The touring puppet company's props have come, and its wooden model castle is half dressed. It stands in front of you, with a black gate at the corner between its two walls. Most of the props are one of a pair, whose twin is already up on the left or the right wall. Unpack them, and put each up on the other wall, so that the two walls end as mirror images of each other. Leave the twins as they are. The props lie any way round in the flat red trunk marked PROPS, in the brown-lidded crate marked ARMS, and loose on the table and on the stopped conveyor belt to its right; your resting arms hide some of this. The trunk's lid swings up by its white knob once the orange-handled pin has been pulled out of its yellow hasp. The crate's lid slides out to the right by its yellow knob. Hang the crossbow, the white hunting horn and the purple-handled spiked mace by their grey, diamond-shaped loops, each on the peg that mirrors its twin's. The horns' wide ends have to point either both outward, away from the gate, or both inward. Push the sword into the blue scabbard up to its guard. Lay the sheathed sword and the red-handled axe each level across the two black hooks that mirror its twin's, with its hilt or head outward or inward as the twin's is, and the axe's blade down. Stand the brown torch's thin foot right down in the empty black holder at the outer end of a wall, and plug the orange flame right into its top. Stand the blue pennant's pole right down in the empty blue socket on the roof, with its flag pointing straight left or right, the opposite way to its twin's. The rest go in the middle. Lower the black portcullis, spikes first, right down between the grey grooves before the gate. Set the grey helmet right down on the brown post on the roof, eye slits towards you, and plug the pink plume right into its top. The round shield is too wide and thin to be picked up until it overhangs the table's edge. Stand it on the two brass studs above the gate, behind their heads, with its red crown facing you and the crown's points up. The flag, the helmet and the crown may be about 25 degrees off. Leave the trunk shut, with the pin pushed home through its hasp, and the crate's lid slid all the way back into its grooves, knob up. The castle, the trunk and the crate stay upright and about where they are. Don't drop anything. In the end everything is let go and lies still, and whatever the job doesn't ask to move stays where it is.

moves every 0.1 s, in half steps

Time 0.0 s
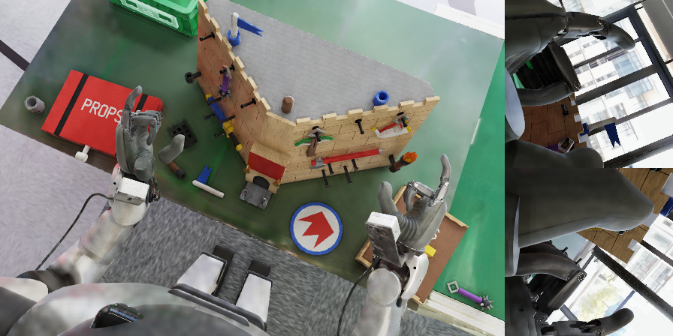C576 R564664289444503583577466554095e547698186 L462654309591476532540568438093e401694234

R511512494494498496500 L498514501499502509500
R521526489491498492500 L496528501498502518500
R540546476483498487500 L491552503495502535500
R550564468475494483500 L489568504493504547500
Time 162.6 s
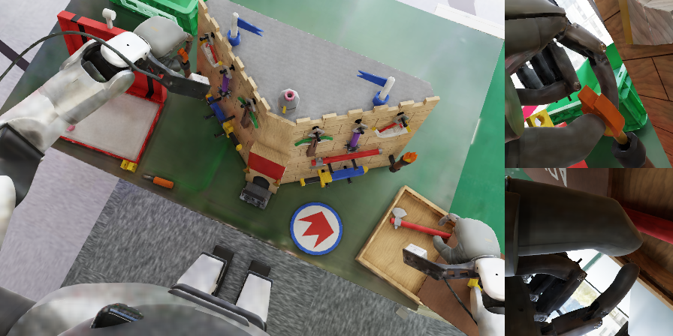C576 R611733271505600498526500596027e602668183 L459701369498598522436516424009e389663298

L499510498
L499512496
L499516496
L497518492497500503495
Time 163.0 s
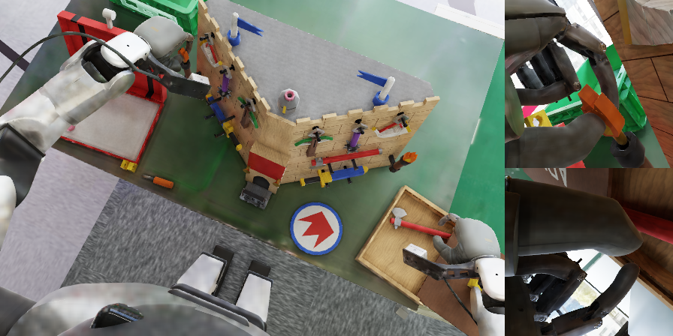C576 R611733271505600498526500596027e602668183 L459701369499598522436517425009e390663298

L500500500500500500495
L500500500500500500495
hold
hold
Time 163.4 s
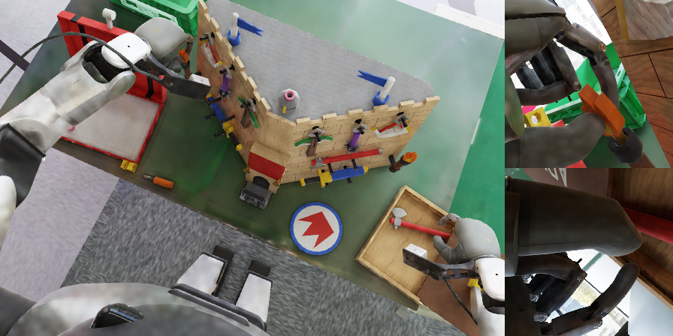C576 R611733271505600498526500596027e602668183 L459702369499598521436516424009e390663298

hold
L499506498
L499510498
L500510500
L500510500
L501508497
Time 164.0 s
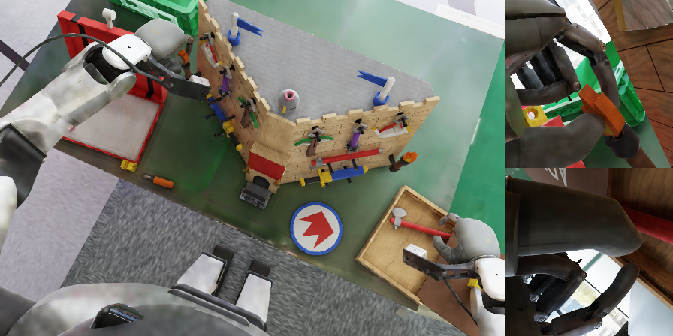C576 R611733271505600498526500596027e602668183 L458703369498598521437515424009e390663298

L501508497
L502508499
L500510500
L499510498
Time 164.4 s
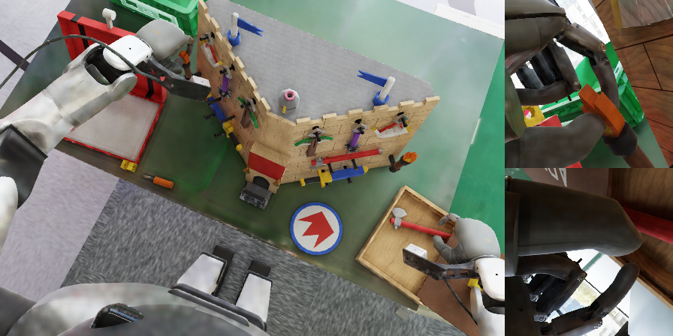C576 R611733271505600498526500596027e602668183 L459704370499598522437516424009e390664298

L499510496
L499510496
L499510496
L499510496
L499510496
L499510496
L498510494
L498510494
R501512502500502500500 L499510496499500503522
R501524502500506500500 L499510496499500503522
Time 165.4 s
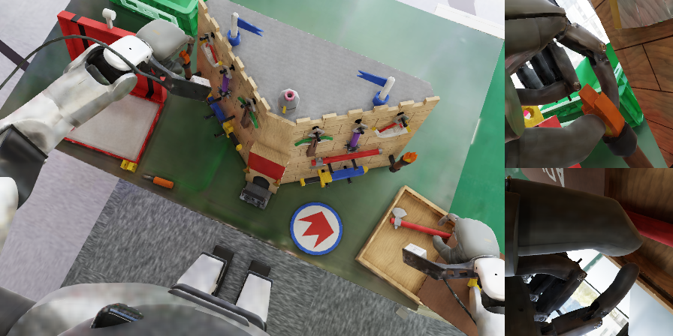C576 R611735271505600498528500596027e601669183 L459704369499598522437516424016e390664297

R501530502 L496508493499500503512
R502532499 L496500493
R502526499 L495482491
R501518502 L495466491
